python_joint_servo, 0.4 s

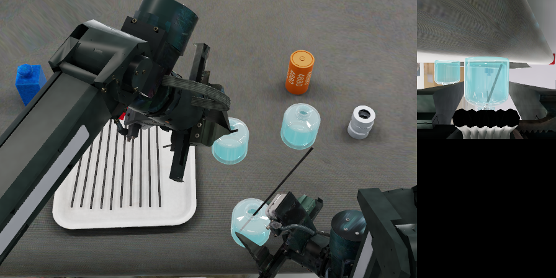R joints 7 131 35 77 -43 -16, 385 -81 43, 58 77 -28, -80 60 -2, 68. L joints -32 115 121 -67 19 -107, 398 -26 295, 22 -53 -82, -92 18 -36, 2. Camera -3 -9 879, 55 1 -83, 1 -100 0
right.servo_j([0.120, 2.285, 0.612, 1.348, -0.746, -0.281])
right.gripper.move(0.068)
left.servo_j([-0.561, 2.009, 2.107, -1.163, 0.331, -1.859])
left.gripper.move(0.002)

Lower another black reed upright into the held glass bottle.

right.servo_j([0.123, 2.276, 0.611, 1.318, -0.736, -0.281])
right.gripper.move(0.055)
left.servo_j([-0.591, 1.968, 2.055, -0.903, 0.513, -2.607])
left.gripper.move(0.000)
